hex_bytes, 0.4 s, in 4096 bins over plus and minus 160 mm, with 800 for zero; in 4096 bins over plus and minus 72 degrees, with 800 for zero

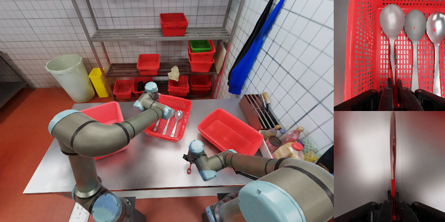R 162 964 375, 5 99 13, 94 0 -35, 4. L -91 832 705, 4 99 14, 96 0 -29, 8. Camera 986, -1 75 66, 100 1 0

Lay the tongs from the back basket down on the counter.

8047FD7FF800800800FFF7EA8048967FB808809B98
